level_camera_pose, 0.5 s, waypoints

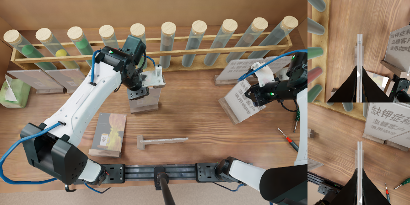R 349 582 220, -17 95 27, 92 6 39, 6. L -35 601 235, 31 95 1, 19 -5 -98, 6. Camera 786, 0 95 31, 100 0 0
R587646305483595527592506539006 L491650309531595501519495402006

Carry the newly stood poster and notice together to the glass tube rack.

R566640319465592517546501589000 L467643318536593501506499400000
